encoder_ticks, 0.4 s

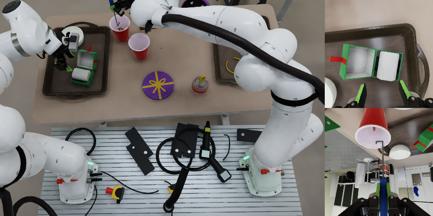R joints 30 25 17 -89 32 160 132, 599 191 244, 33 72 -62, -91 41 0, 14. L joints -18 -20 22 -143 -8 121 100, 419 402 115, -4 -20 -98, -100 3 3, 67. Camera -223 25 1105, 38 -1 -93, -6 -100 -1
2387,2329,2246,1036,2407,3866,3548,14,1841,1826,2304,417,1961,3429,3191,67

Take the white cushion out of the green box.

2387,2329,2246,1036,2407,3866,3548,0,1820,1824,2353,420,1964,3395,3378,67
